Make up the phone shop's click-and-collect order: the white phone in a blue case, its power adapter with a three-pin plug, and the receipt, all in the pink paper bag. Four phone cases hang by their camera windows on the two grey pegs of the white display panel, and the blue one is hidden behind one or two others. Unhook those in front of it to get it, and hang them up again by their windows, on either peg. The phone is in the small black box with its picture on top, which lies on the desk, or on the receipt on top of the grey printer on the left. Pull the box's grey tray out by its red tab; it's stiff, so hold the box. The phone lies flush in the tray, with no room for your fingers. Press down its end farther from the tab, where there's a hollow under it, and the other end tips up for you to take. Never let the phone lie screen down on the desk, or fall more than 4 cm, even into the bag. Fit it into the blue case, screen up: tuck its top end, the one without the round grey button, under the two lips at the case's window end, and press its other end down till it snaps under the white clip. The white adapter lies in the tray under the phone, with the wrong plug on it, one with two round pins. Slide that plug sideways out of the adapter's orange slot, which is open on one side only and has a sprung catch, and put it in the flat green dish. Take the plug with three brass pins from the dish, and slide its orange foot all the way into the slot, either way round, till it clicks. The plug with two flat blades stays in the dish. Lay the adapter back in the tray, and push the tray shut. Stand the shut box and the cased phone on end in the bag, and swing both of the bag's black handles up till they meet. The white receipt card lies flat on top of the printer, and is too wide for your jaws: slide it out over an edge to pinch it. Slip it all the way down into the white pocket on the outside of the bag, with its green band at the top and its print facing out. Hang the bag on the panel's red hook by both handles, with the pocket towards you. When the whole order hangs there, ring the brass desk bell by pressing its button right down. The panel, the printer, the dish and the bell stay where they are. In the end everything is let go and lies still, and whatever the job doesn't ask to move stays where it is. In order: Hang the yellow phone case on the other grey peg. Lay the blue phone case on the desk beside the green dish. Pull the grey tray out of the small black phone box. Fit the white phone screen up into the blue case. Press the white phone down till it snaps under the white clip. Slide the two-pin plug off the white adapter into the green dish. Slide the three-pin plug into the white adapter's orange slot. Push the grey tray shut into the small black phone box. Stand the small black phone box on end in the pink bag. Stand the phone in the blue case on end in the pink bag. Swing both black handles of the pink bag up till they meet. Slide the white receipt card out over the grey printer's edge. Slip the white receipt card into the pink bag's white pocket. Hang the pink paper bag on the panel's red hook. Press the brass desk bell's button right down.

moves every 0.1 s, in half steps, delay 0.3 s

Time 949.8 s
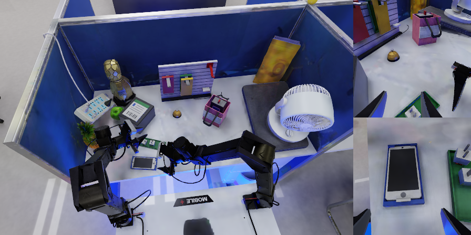C557 R478729337420559506508501600081 L463704364580525555557500418040

R496494500
R496494500
R496496500
R496496502
hold
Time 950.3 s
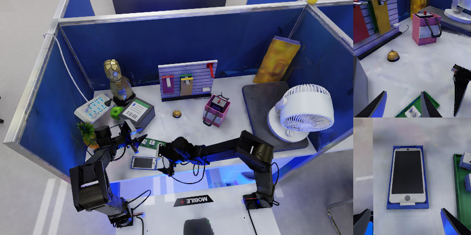C557 R477729336419559505507500600081 L463704364580525555557500418040

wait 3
R490520501
R480538501
R474548500
R472544502
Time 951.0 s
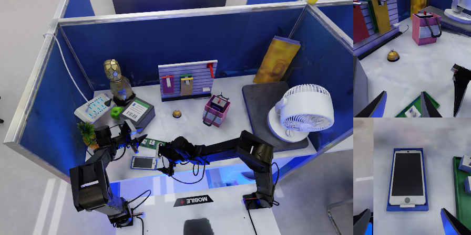C557 R476729337419558505506500600081 L463704364580525555557500418040

R482524503
R492508503
R496498502
hold
